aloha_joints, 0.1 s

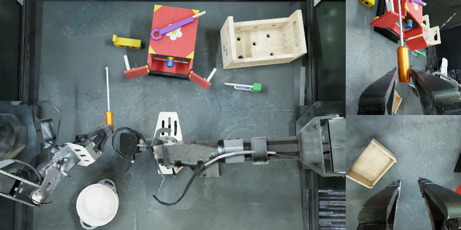R joints 4 24 -6 -10 70 9, 1 2 113, 17 4 -98, 99 -2 17, 23. L joints -32 -14 50 -108 -69 -6, 19 150 193, 67 -59 -46, 4 -58 81, 17. Camera 3 4 952, 7 -2 -100, 0 -100 2
[-0.554, -0.243, 0.867, -1.879, -1.197, -0.100, 0.28, 0.064, 0.414, -0.112, -0.182, 1.222, 0.157, 0.39]

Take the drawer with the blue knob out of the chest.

[-0.554, -0.243, 0.867, -1.879, -1.197, -0.100, 0.00, 0.027, 0.403, -0.136, -0.204, 1.246, -0.063, 0.40]
